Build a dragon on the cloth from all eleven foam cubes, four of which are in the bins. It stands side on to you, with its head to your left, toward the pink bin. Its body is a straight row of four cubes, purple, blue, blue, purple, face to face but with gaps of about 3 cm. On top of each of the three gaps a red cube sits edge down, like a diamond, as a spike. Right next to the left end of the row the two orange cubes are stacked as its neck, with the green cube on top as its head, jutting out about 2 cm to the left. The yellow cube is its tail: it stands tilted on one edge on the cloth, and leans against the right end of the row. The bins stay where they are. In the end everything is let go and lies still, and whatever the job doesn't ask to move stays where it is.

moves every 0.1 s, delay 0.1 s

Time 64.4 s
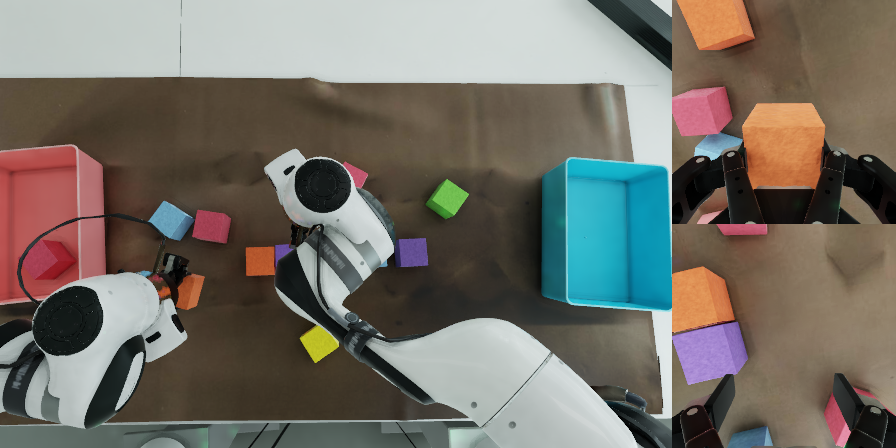C583 R492699281483598505521499598087e577608187 L434691241497600505479504402061e409580131

R559502540503521513500 L583500537495480496490
R555505538503518511500 L578508535495483497490
R544512530502513507500 L562521529495488498490
R534518523501509505500 L547530524496492499490
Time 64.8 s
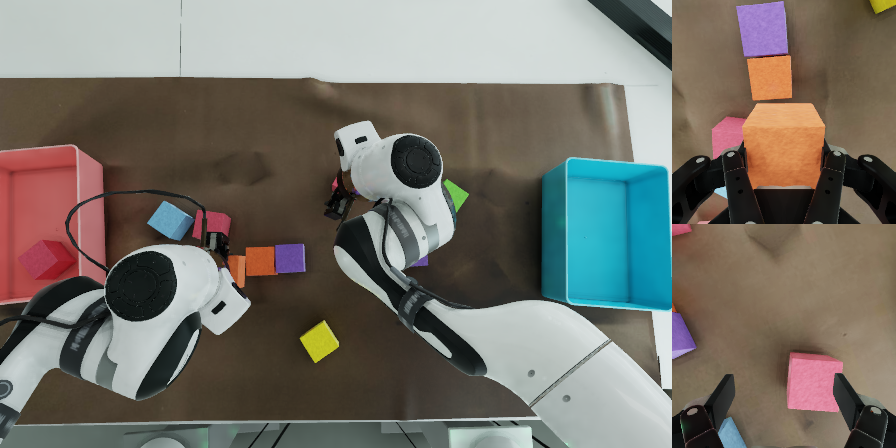C583 R511699296473595513541499591087e587604188 L457687250499600504499504400061e413581143

R519519513500505503500 L529532517496495500490
R508520507500503503500 L518530512497497500490
R500516504 L511521510
R498512502 L509514508
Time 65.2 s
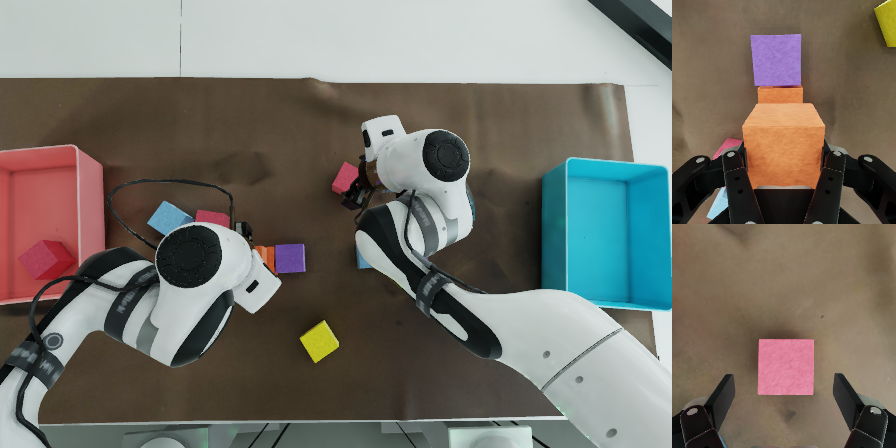C583 R518703300471595515546499589087e590605190 L465694253500600500503500400061e414583154

R498508502 L508510506
R498505501 L507508506
R498504501 L507508505
R498504501 L507509505
